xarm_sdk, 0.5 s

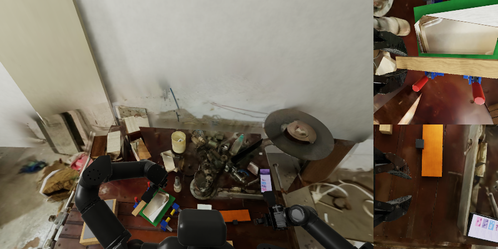R 261 -366 74, 20 3 -98, 14 -99 -1, 39. L 434 229 110, 35 14 -93, 42 86 29, 31. Camera -92 34 1226, 68 4 -74, 7 -100 1
right.set_servo_cartesian([261.3, -366.3, 73.7, -179.6, -11.6, 7.9])
right.set_gripper_position(353)
left.set_servo_cartesian([433.7, 229.0, 109.7, 162.5, 13.8, 149.4])
left.set_gripper_position(278)

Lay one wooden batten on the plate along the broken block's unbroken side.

right.set_servo_cartesian([261.3, -366.2, 73.6, -179.6, -11.5, 7.9])
right.set_gripper_position(359)
left.set_servo_cartesian([434.1, 227.6, 101.7, 162.6, 13.5, 149.5])
left.set_gripper_position(0)
